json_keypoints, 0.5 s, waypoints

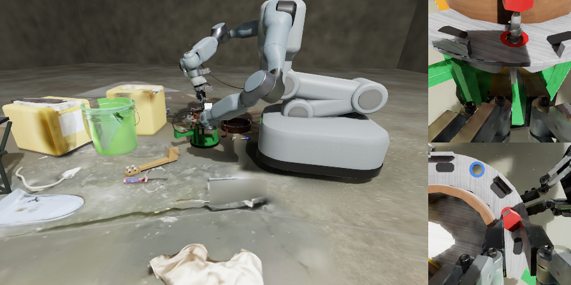R 377 21 248, -25 3 -97, 1 100 3, 16. L 371 29 153, 30 -84 -45, -94 -35 1, 7. Camera 43 1275 603, 20 -89 -40, -98 -22 0
{"right": {"points": [407.8, 17.9, 363.8, 377.0, 3.4, 247.4, 377.4, 38.9, 248.3]}, "left": {"points": [334.0, 129.8, 206.9, 357.7, 24.4, 153.0, 383.4, 33.8, 152.8]}}

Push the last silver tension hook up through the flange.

{"right": {"points": [408.1, 18.0, 355.7, 377.0, 11.7, 239.6, 377.3, 31.7, 240.1]}, "left": {"points": [333.9, 129.9, 206.8, 361.1, 25.7, 153.0, 379.9, 32.6, 152.8]}}
